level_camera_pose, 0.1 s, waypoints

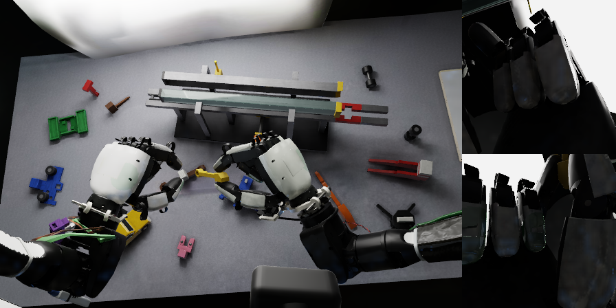R -90 653 158, -94 -29 -18, 5 39 -92, 13, tips 49 92 66, 50 54 71, 23 76 8, 36 74 -7, 49 74 -22. L -166 668 169, 87 46 15, -1 -30 95, 13, tips 27 -98 62, 26 -59 64, 13 -81 3, 28 -79 -10, 44 -78 -23. Camera 852, -10 95 29, 99 11 0
R478663289406471482505539408013t500500500i500500500m500500500r500500500l500500500 L459667292587546515499470595013t500500500i500500500m500500500r500500500l500500500

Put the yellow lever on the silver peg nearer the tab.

R481668288407487466519561423000 L459667292587546516499470595019i500498499
